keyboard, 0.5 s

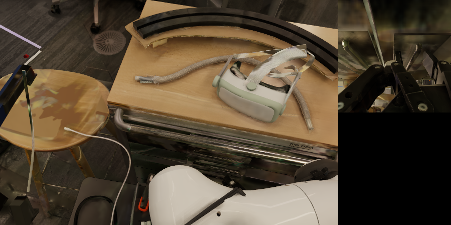R 206 1138 407, -55 -2 83, -2 100 1, 35. Camera 794, 0 85 52, 100 0 0

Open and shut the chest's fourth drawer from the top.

> d5 s25 z52
